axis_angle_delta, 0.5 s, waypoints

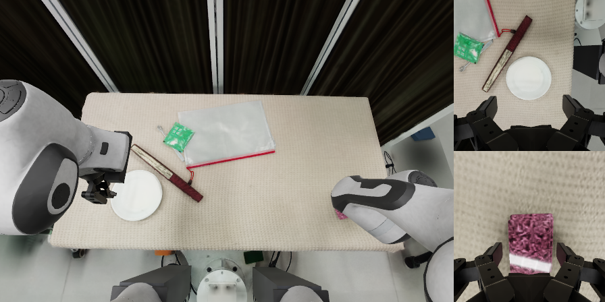R 319 -444 27, 0 0 -100, -97 -26 0, 70. L 337 249 317, 3 1 -100, -100 2 -3, 85. Camera 187 -7 874, 36 -1 -93, 2 -100 1

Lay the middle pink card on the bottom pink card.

right position: 0.1 -0.7 6.4; rotation: 0.03 0.33 0.94 1.5; gripper: 7.2
